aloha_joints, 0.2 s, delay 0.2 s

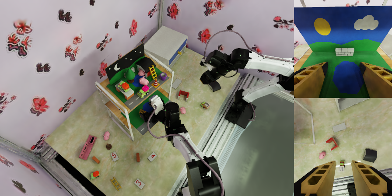R joints 18 62 59 -64 8 32, 232 -254 180, 40 -2 -91, -25 -96 -9, 34. L joints -42 88 47 20 -29 -10, 388 78 190, 93 -16 -32, -17 -98 -1, 74. Camera 119 448 1024, 31 -42 -86, -81 -59 0
[-0.731, 1.534, 0.823, 0.352, -0.506, -0.169, 0.79, 0.319, 1.079, 1.033, -1.124, 0.147, 0.557, 0.36]

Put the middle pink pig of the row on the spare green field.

[-0.631, 1.112, 0.654, -0.003, -0.337, -0.119, 0.80, 0.891, 1.396, 1.144, -1.216, 0.382, 1.521, 0.55]
